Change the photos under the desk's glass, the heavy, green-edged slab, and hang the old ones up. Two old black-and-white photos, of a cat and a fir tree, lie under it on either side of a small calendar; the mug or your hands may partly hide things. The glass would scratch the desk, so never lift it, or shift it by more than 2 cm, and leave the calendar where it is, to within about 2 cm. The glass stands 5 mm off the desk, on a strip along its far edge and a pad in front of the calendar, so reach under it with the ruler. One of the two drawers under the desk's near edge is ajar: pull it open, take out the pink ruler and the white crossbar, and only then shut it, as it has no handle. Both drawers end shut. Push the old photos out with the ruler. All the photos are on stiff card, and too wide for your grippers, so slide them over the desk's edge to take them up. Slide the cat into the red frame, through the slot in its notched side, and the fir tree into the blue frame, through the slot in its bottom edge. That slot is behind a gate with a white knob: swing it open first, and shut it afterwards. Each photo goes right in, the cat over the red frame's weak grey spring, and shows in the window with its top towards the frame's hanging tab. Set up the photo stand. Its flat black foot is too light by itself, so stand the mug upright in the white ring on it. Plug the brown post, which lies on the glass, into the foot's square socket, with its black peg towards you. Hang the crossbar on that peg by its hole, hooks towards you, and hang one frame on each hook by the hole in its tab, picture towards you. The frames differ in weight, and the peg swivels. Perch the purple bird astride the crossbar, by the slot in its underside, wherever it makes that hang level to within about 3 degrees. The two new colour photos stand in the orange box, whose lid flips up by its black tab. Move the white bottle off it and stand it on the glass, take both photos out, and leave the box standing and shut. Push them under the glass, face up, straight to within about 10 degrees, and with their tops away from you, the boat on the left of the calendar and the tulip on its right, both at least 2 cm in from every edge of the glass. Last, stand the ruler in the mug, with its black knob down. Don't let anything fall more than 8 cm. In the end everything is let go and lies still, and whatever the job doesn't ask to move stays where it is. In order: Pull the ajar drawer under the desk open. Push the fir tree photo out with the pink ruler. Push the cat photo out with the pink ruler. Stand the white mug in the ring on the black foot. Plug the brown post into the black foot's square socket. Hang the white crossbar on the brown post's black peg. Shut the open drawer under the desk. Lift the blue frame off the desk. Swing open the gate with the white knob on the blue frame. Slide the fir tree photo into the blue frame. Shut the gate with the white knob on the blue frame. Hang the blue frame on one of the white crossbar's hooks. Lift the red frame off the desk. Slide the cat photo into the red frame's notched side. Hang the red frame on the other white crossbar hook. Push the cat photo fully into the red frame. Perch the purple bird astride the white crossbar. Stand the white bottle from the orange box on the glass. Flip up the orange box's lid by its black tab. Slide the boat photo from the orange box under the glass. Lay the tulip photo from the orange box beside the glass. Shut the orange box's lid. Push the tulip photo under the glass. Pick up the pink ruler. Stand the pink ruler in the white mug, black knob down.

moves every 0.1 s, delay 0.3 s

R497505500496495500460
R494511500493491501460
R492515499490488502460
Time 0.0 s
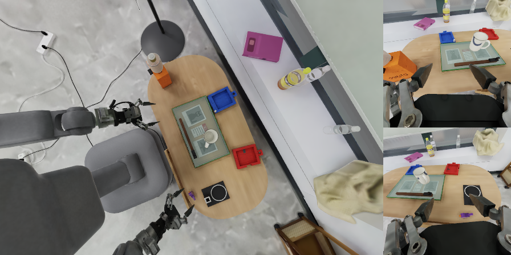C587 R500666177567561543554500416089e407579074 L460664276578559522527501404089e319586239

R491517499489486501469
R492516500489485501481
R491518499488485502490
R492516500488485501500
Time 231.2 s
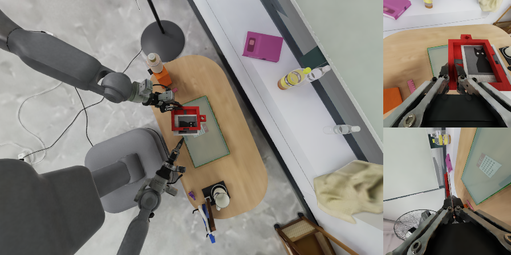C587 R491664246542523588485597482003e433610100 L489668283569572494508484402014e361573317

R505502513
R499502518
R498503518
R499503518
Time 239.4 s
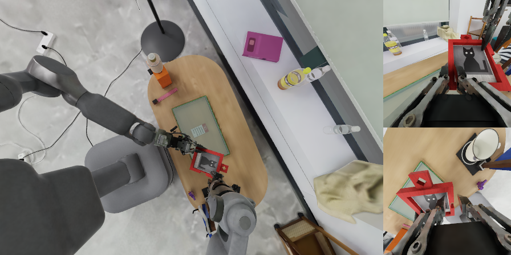C587 R523665201492600501473499404033e504572114 L520668230592531475474500403014e380608292

R499501501
R499501501
R499501501
hold
R499500501500499500467
R499500501500499500467
R500500501500500500477
R500500500500500500487
R500500500500500500487
R500500500500500500487
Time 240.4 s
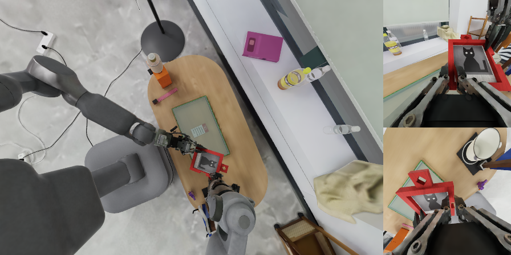C587 R522665201492600501473499404014e504572114 L520668230592531475474500404014e380608292

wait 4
L500500500500500500519
L500500500500500500519
L500500500500500500516
L499500500500500500506
L499500500
L500500500
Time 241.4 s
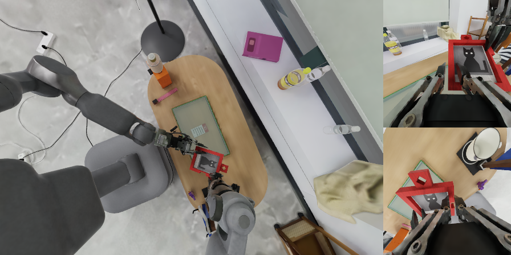C587 R522665201492600501473499404014e504572114 L520668230592531475474500404028e379608292

L500500499
L486496503
L472491508
L475494506
L476493505
L472491509500499501500
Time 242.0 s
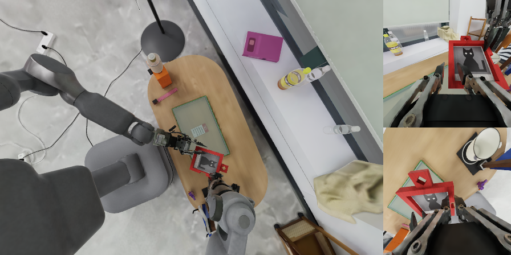C587 R522665201492600501473499404014e504572114 L517666231592531475474501403032e377607294

L466493513500499503500
R497499500501499496490 L468492513500498504500
R494499500502498492490 L469494518500497506500
R488499499503497492490 L470496518500497507500
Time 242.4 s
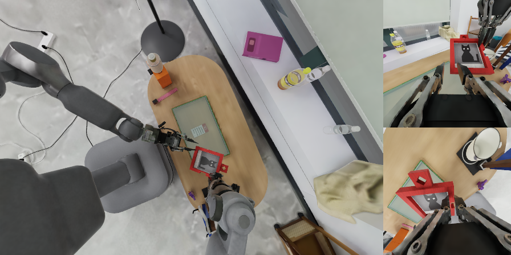C587 R522665201492600501473499404014e504572113 L506664235592532476475501403032e369600299

R486499498504497491490 L471496519501497506500e477477510
R486499498504497489490 L470496518501497507500e478476509
R484500498504496490490 L469496519500496507500
R483500498504496490490 L470495519501496506500
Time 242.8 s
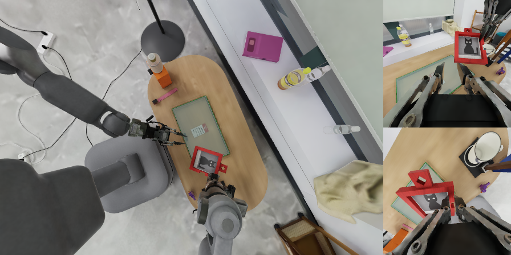C587 R521664201504600505476506403014e502572109 L493662243590540481479500402032e360590305

R485499497504496489490e494493486 L470496518501497507500
R483499498504496490490e495494488 L470497518500497507500
R483499497504496488490 L471496519501497507500
R481500498505495486490 L470497519501497507500
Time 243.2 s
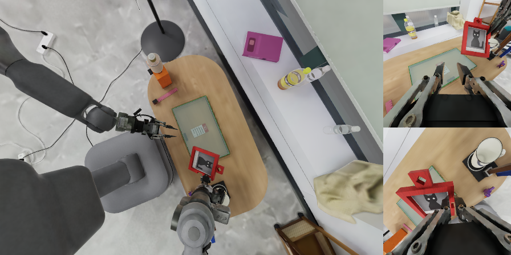C587 R518664201521597512482516403014e499571103 L481661252586549486485500401032e353579310

R480503498503496492490 L480496512500498504500
R473507497504496491490 L491498503
R472507498506496485490 L498499498
R454516493505495488490 L499500499
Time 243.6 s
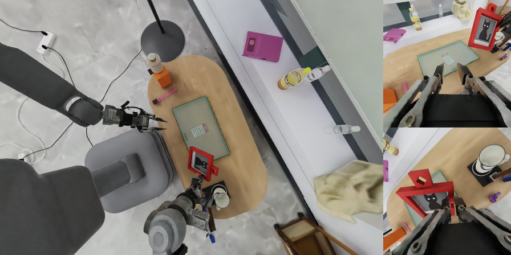C587 R513663200537591520492525403014e496571098 L470660260582557491489500401032e350567315

R453518493504496489490e472529492
R461517493503497493490e470528491
R468514483504498492490
R479506476506497486490
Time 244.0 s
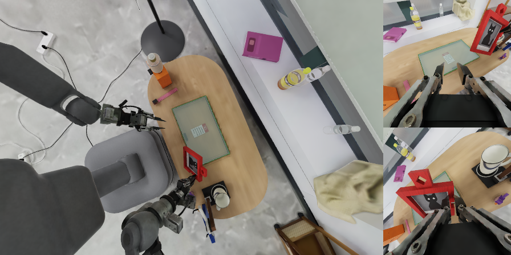C587 R504664200556577531504534406014e490576095 L469659260582557491490499401032e350565316

R481507464505497486490e461498468
R488505460505497486490e437495455
R494505468502500492490
R496506468501501494490
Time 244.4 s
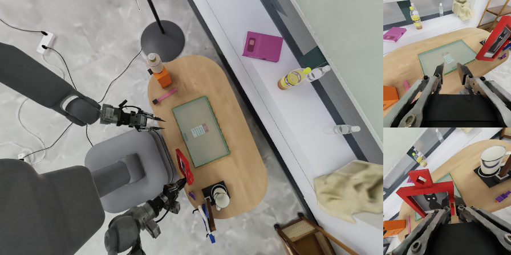C587 R495665195567562541516541410014e479582089 L469660260582557491490499401032e350565316

R500496478505499491490
R499502471503501492490e433492476
R499503475501501494490e444494485
R499502479501501495490
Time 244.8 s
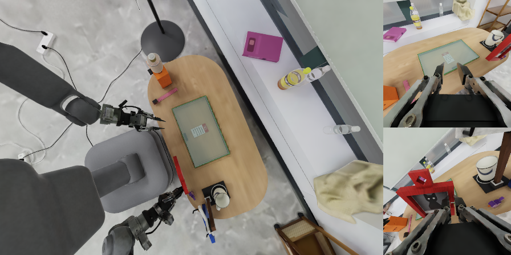C587 R493664186574548548526545415014e459580076 L469660260581557491490499401032e350565316

R500500484502501495490
R500501487501501496490
R500500488501501497490
R500499490501500497490e470497499
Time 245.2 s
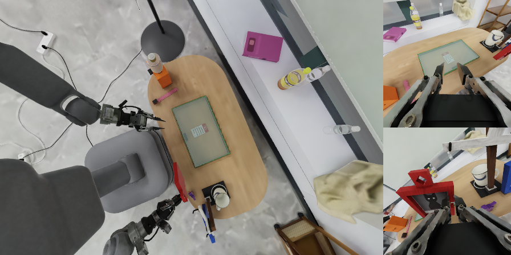C587 R493664178577539550531545417014e439578070 L469660260581557491490499401032e350565316

R500499490501500497490
R500500489501501497490
R501499494e480500502
R500500496e487500501
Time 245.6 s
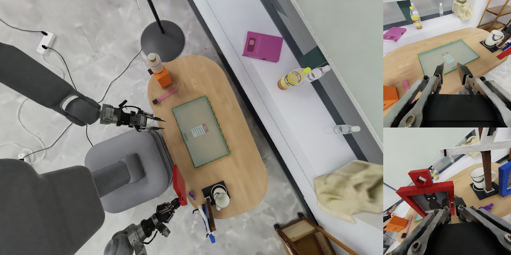C587 R493664175579534551534546418014e428577069 L469660260581557491490499401032e350565316

R501499498
hold
hold
hold
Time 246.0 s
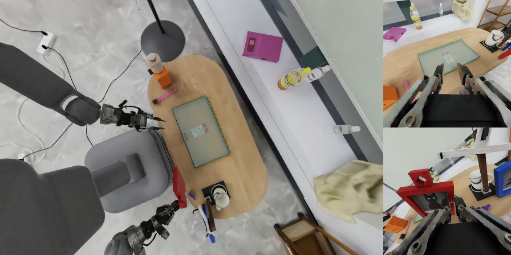C587 R493664173580532551534545418014e423576069 L469660260581557491490499401032e350565316

R507498489501499499490
R514496478502498499490
R520497471500498499490
R520496471500498500490
R516497484e495490496
R512498496e484501502
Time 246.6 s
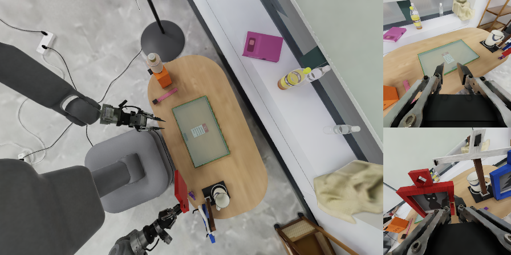C587 R496663168579531553536547420014e423573067 L469660260581557491490499401032e350565316

R512498502
R515498504
R517497506e484510507
R517497506e477512510
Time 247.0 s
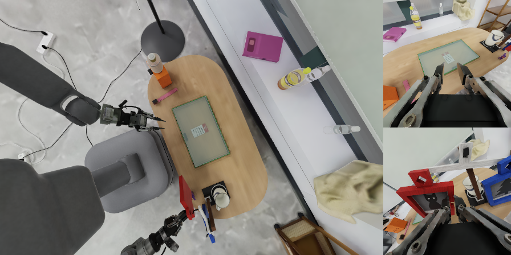C587 R502663163578531555537547420014e422570066 L469660260581557491490499401032e350565316

R516496503
R515496504
R510498503498501498490e486509508
R505500500496501498490e479508510
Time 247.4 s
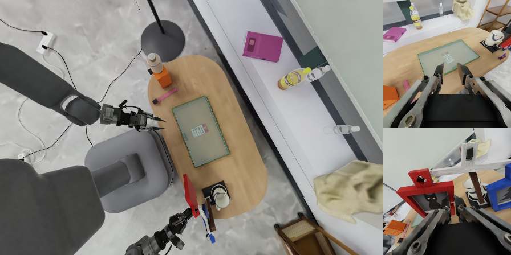C587 R507662166577531555537547420014e417574069 L469660260581557491490499401032e350565316

R502501496495503499490
R502501495495503498490
R500500498495502498490
R500502498495502499490e485504507
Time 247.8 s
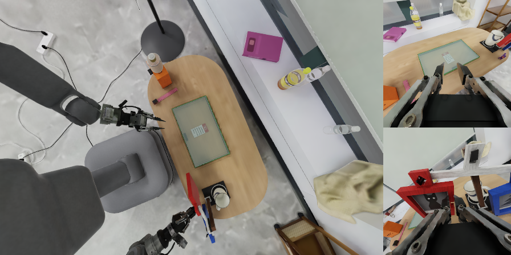C587 R510662166579532553538543418014e412577071 L469660260581557491490499401032e350565316

R500502499494501499490e484505508
R502501496494502498490
R502501496493502497490
R501502496493501498490
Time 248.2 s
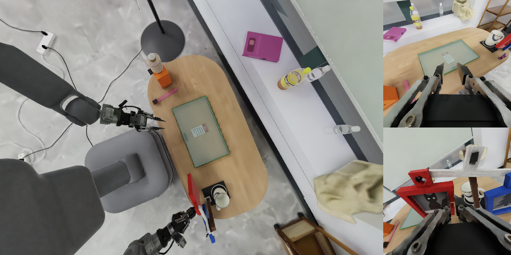C587 R510663165580534548537535414014e408578073 L469660260581557491490499401032e350565316

R501503496493501498490
R502502496492501497490
R501503497493501498490
R501502497493501498490
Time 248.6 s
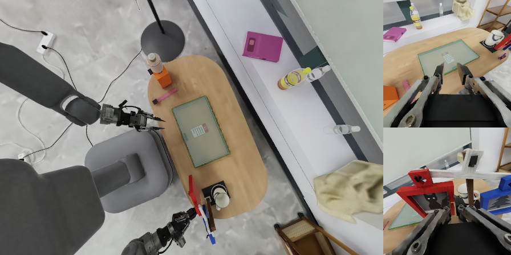C587 R511664164583536543537524410014e405579075 L469660260581557491490499401032e350565316

R502502497493501497490
R502502497493501497490
R501505497493501498490
R501507496493501498490
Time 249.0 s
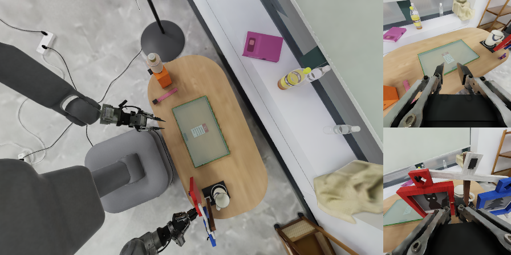C587 R512665162585537539537512408014e404580076 L469660260581557491490499401032e350565316

R501509498495500499490
R501511499
R501510499
R500509499
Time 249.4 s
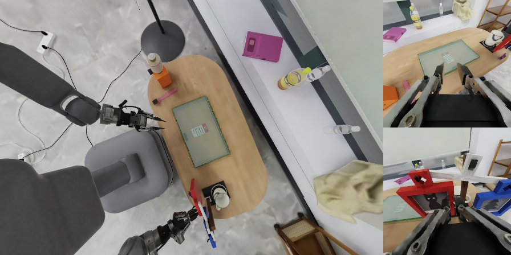C587 R512666161586537535537502407014e403582077 L469660260581557491490499401032e350565316

R500508500
R500509500
R500507500
R500504500
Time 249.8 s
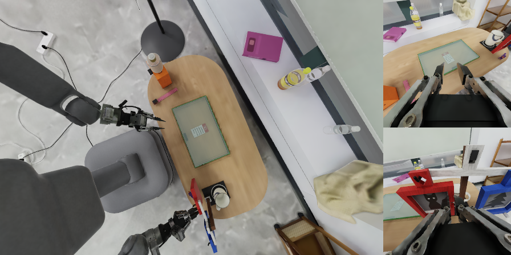C587 R513670160586537534536501407014e404584078 L469660260581557491490499401032e350565316

hold
hold
hold
hold
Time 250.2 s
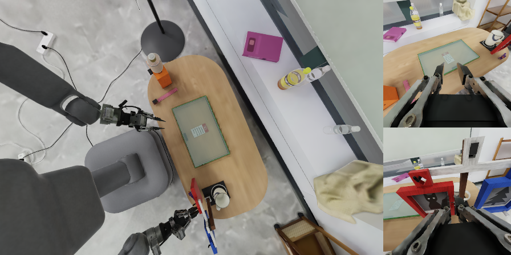C587 R513671160586537534536501407014e404585079 L469660260581557491490499401032e350565316

hold
hold
R499500500500500500517
R499500500500500500517
R500500500500500500514
R500500500500500500505
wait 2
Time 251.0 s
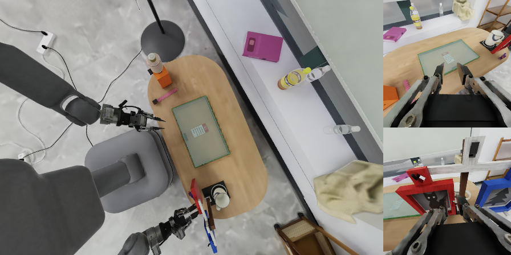C587 R513672160586537534537501407026e404585079 L469660260581557491490499401032e350565316

hold
hold
hold
R490496496
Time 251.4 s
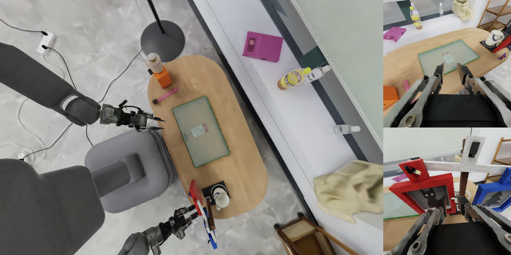C587 R513672160586537534537501407029e404585079 L469660260581557491490499401032e350565316

R483493493
R481493492
R490495495
R492496496
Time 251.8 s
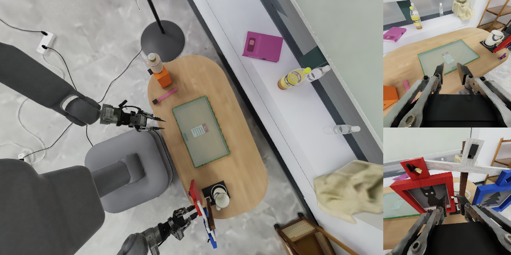C587 R511671160586537534537501407029e403584079 L469660260581557491490499401032e350565316

R492494495
R491495495
R493496496
R494496496
